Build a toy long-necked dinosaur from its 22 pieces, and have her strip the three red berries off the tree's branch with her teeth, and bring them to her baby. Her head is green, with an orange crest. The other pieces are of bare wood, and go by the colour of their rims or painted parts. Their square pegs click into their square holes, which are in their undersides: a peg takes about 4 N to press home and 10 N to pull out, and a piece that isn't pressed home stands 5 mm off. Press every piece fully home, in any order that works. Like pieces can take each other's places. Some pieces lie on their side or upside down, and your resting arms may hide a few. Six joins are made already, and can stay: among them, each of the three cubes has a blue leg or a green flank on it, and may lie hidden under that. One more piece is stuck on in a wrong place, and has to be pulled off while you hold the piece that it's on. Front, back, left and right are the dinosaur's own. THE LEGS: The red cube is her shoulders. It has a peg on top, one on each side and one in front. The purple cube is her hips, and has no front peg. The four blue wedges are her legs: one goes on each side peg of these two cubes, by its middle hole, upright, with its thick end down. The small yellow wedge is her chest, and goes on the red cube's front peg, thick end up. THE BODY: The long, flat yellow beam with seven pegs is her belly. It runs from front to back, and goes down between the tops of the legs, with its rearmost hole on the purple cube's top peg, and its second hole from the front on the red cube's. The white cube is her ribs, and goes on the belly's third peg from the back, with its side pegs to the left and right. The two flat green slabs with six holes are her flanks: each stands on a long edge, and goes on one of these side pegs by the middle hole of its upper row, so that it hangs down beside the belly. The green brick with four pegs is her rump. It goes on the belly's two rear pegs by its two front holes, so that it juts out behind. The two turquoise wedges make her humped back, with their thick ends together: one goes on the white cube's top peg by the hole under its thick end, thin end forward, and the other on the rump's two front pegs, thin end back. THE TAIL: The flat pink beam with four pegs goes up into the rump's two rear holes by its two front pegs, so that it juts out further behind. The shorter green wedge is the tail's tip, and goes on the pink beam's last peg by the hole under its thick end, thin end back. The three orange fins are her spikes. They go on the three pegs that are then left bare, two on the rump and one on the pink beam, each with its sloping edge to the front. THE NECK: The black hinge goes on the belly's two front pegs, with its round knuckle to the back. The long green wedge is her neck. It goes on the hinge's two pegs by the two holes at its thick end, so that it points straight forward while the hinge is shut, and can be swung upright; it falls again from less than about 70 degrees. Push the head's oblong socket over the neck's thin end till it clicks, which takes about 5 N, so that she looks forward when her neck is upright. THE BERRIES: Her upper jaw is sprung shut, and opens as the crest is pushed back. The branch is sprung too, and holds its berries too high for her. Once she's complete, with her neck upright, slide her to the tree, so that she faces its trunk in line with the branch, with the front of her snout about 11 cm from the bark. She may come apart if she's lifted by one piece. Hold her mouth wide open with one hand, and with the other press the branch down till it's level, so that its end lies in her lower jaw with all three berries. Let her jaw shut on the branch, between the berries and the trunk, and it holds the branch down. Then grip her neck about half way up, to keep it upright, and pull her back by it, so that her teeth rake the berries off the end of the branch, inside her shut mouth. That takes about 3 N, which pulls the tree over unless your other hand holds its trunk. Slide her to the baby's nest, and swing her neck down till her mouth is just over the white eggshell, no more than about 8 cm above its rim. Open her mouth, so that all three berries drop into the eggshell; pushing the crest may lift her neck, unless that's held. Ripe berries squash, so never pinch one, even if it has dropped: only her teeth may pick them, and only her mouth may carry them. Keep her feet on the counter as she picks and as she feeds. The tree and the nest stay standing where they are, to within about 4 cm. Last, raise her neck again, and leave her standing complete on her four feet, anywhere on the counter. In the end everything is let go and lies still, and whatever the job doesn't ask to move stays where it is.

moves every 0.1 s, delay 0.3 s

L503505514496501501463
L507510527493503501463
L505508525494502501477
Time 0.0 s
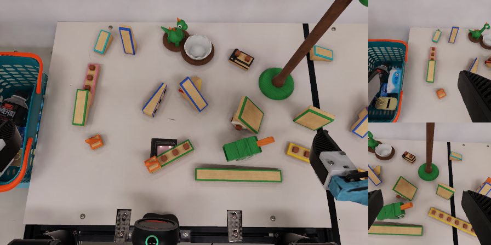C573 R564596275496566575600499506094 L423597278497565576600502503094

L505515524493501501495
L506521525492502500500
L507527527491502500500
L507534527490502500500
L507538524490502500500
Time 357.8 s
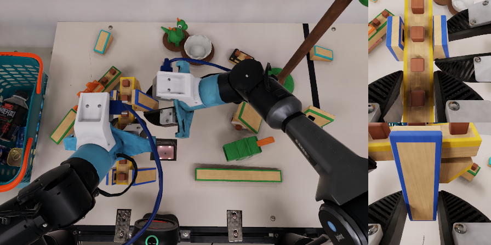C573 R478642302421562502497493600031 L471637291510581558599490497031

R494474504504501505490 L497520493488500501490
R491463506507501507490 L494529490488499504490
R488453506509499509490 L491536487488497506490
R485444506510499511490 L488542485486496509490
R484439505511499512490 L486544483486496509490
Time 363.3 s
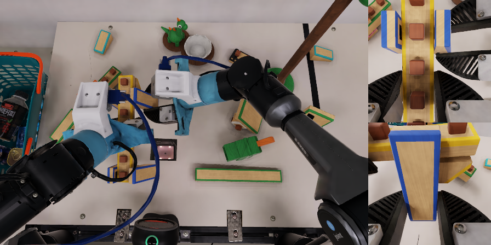C573 R478641304422563504496489599031 L471638291513587548599487497032

R482433497504501516490 L482545476484499512490
R483433497503501516490 L482545476484499512490
R483433497503501516490 L482545476484499512490
R482433497503501516490 L483544476485499513490
R482433497503501516490 L483544476485499513490
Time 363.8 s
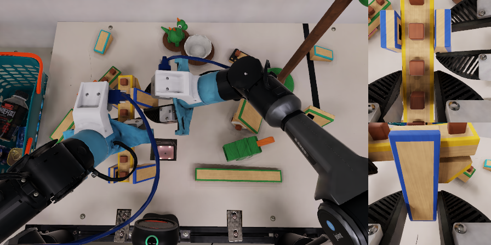C573 R478641304422563504495488599031 L471639291513587547599487497032

R482433497503501516490 L483544476485498512490
R500500500500500500490 L500500500500500500490
hold
R498494500 L498508497498500502490
R498494500 L498511496496500503490
R498494500 L498508497497500502490
R498494500 L499503499499500501490
R498494500 L500500500500500500490
R498494500
R498495500
R499495500 L500502499
R499496500 L500502499
R499496500 L500503499
R499496500 L500503499
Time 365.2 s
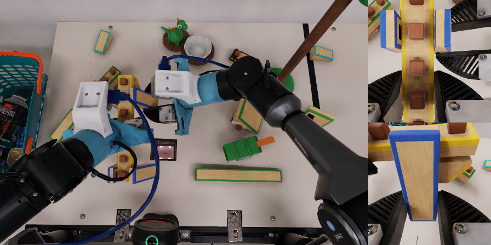C573 R478640304422562504496488599031 L471638291513587548599487497032

R499496500 L500503499
R499496500 L500503499
R499496500 L500503499
R499496500 L500503499
R499497500 L500503499
R499497500 L500502499
R499497500 L500502500
R499497500 L500502500
R499497500 L500502499
R499497500 L500502500
R499497500 L500502500
R499497500 L500502500
R499497500 L500502500
R499497500 L500502499
R500498500 L500502499
R500499500 L500502500
R500500500 L500502500
L500502499
L500502499
L500502500
L500502500
L500502499
L500502499
L500502499
L500502499
L500502499
L500502499
L500502499
L500502500
L500502500
hold
R498489501502500502490 L499509497494500500490
R495477503503501504490 L498517494488501501490
R490464501505500507490 L495527489486500504490
R486452499507498509490 L492536484484499507490
R485451497507497509490 L490539482485499509490
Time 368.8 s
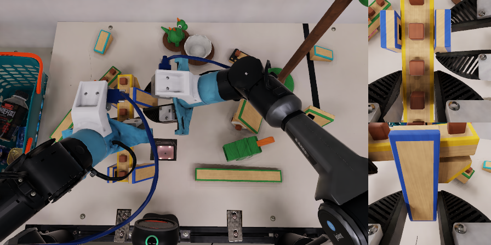C573 R478640304421562504496488599031 L471638291514588546599485497032

R480440494507497512490 L487548478482499512490
R480441493505497512490 L487546478483499512490
R481444492503498512490 L487542478485500511490
R481446490502498513490 L487540478485500511490
R481448489501499513490 L487539478486500511490
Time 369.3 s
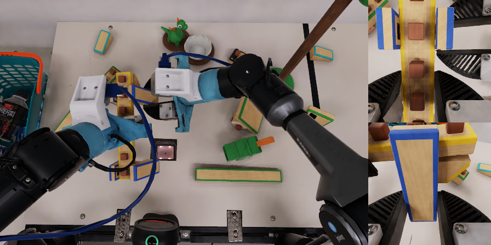C573 R478638306422562507495482598032 L471639292515589543599484498032

R482449489500499512490 L487538478486500511490
R482450489499499512490 L487537478486500510490
R482450489499500512490 L487537479486500510490
R482450489499500512490 L487537479486500510490
R482451488499499512490 L487537479487500511490
